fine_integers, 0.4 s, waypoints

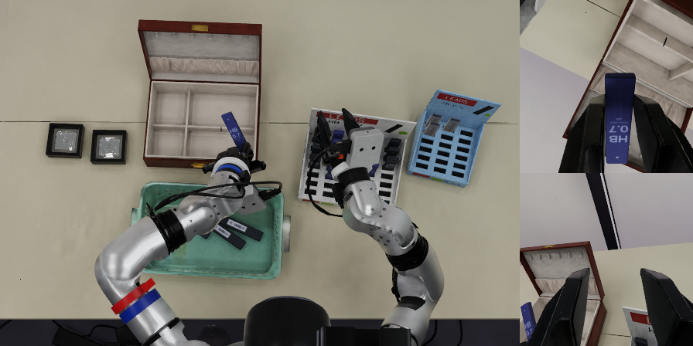R 411 -75 292, 96 27 -9, 24 -94 -26, 38. L 393 77 168, 70 -15 -70, -21 89 -40, 19. Camera 1 35 1367, 28 1 -96, 3 -100 0
41081,-7488,29176,-20897,-159,-18396,3776,39299,7691,16777,-4529,23300,-3878,1891

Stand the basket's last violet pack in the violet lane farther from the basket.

40856,-4408,30491,-25576,-84,-15915,3790,43666,1520,20871,-886,18718,-538,624
